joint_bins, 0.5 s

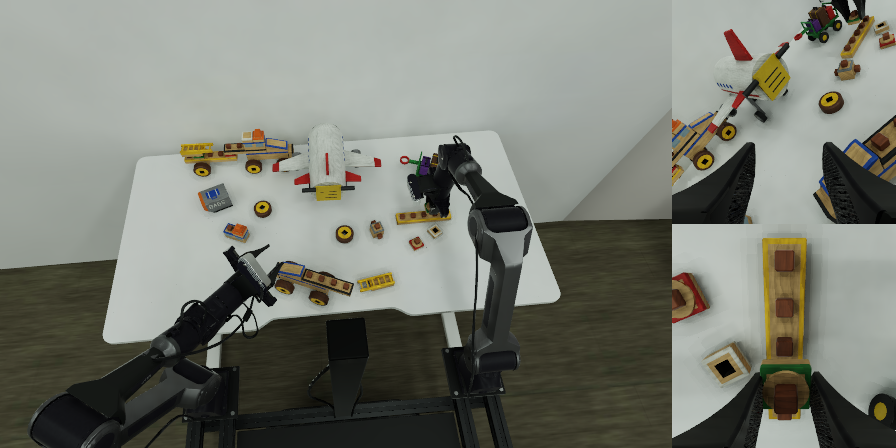R joints 1 126 -96 1 65 -91, 432 -286 62, 1 2 -100, 100 3 1, 31. L joints -29 57 -12 18 -23 20, 245 144 192, 75 -57 -35, -66 -56 -50, 45. Camera -145 19 1007, 50 -3 -87, -7 -100 -1

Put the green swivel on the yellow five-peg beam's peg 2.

128 128 128 128 128 128 0 128 128 128 128 128 128 117
